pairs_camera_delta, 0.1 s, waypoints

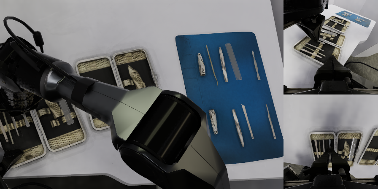R -230 23 829, -21 32 92, 89 -32 32, 4. L -237 115 810, 45 -26 86, 73 66 -18, 0. Camera 851, 22 -33 -92

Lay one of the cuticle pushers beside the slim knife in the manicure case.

R: position x=-3 y=-1 z=-9 rotation rx=-0.4 ry=-0.3 rz=+0.2 grip=-4 | L: position x=-6 y=+5 z=+5 rotation rx=-1.5 ry=-2.0 rz=+0.1
